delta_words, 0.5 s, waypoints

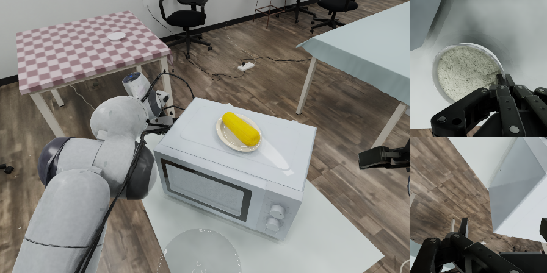R 359 420 325, 2 88 47, -100 -1 7, 88. L -184 781 800, 24 96 14, -95 26 -15, 5. Camera 826, -2 70 71, 100 3 0

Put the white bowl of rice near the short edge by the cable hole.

L left 3 up 26 near 5 tipaway 0 close 5
